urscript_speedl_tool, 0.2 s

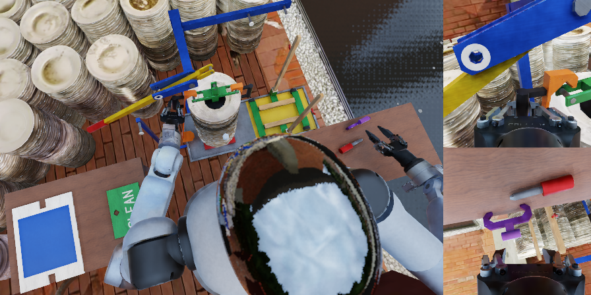R 584 896 283, -39 40 83, -92 -21 -34, 61. L -191 921 420, -3 38 92, 99 17 -3, 21. Camera 1474, 0 97 23, 100 0 0

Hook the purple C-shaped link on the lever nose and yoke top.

speedl(in_tool([0.024, -0.035, 0.016, -0.03, 0.06, -0.42]), a=5) # right
rq_move(102) # right
speedl(in_tool([0.000, 0.000, 0.000, 0.00, 0.00, 0.00]), a=5) # left
rq_move(255) # left
